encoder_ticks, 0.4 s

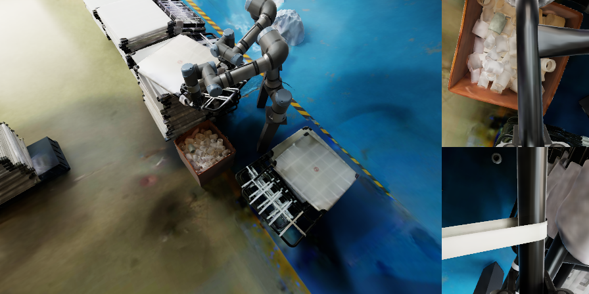R joints -38 -120 -77 -259 -91 174, 384 -11 773, -9 -8 -99, 84 -55 -3, 25. L joints -67 -108 -86 -83 99 55, 571 430 819, -16 11 -98, -54 -84 0, 19. Camera 388 1268 1934, 2 -45 -89, -100 -7 2
1613,679,1166,-900,1008,4029,25,1281,820,1070,1109,3180,2669,19

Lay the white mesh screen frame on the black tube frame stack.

1615,684,1179,-921,1017,4026,0,1286,830,1074,1097,3174,2672,0
